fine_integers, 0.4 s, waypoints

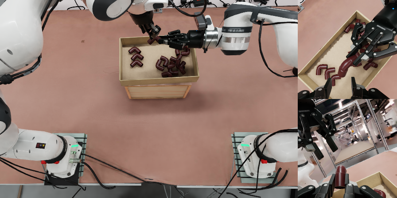R 429 -8 401, 0 100 -1, 90 -1 -43, 22. L 416 47 460, 14 -14 -98, -71 -71 0, 40. Camera -55 34 1047, 32 2 -95, -1 -100 -2
42883,-758,40065,-13940,-8772,-8775,2169,41621,4707,45976,28218,-11708,2830,4038

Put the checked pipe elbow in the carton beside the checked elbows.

42799,-783,40221,-12246,-12167,-12121,33,41665,4661,46034,28275,-11672,2676,4031
